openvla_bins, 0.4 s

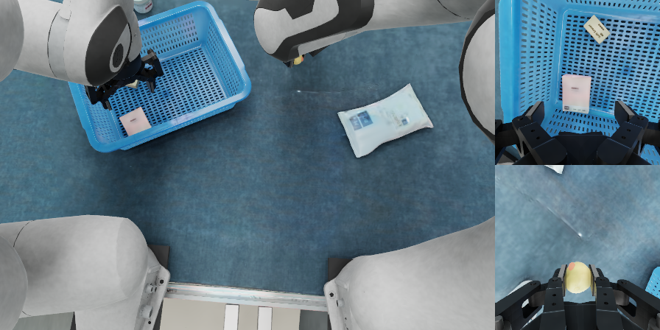R 104 -236 811, 1 29 96, -79 59 -17, 26. L -240 -140 763, -13 38 92, 84 -45 30, 85. Camera 804, 0 -30 -95

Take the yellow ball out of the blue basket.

130 134 150 127 128 130 1 128 135 139 128 128 128 255
